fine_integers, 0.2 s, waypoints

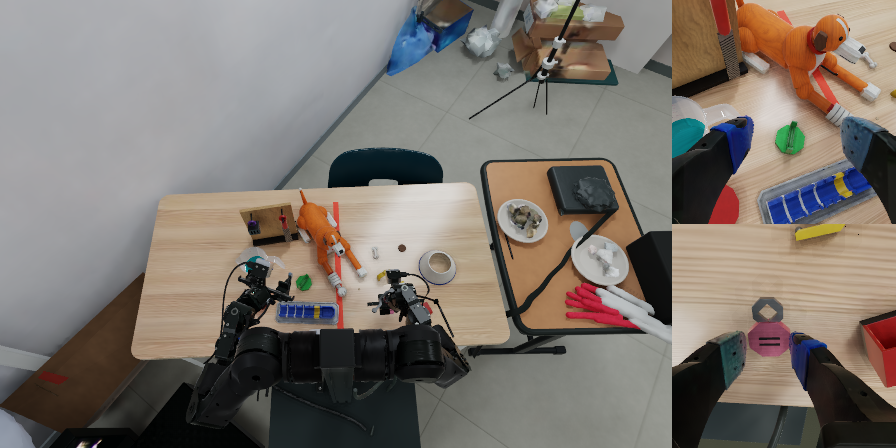R 207 -168 49, 10 4 -99, 5 -100 -3, 27. L 271 160 221, 76 -40 -52, -40 -91 11, 55. Camera -122 -6 1276, 46 1 -89, -2 -100 -1
20724,-16765,4900,-31030,-797,-1583,2708,27080,15985,22063,24637,-4379,13476,5531

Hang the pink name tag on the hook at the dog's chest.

22956,-14402,5411,-30464,-2038,-3682,0,30237,17588,23013,25987,-3523,12338,5424
